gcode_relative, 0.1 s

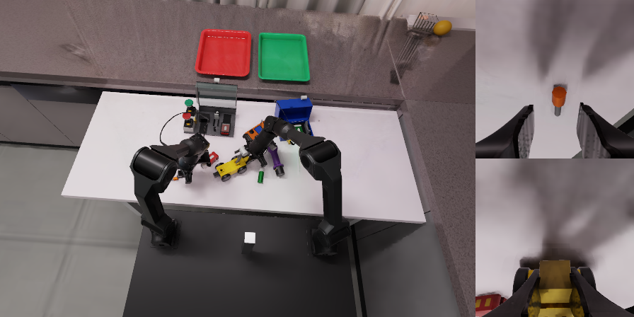R 309 2 32, -24 41 -88, -86 -52 0, 22. L 227 269 53, -11 43 -90, -96 -28 -1, 35. Camera -179 37 995, 46 0 -89, 5 -100 2

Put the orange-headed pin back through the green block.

T1 G91 G1 X0.0 Y0.0 Z0.0 A0.0 B0.0 C0.0 S0.0
T2 G91 G1 X0.2 Y-0.6 Z0.1 A0.1 B-0.1 C-0.1 S36.3
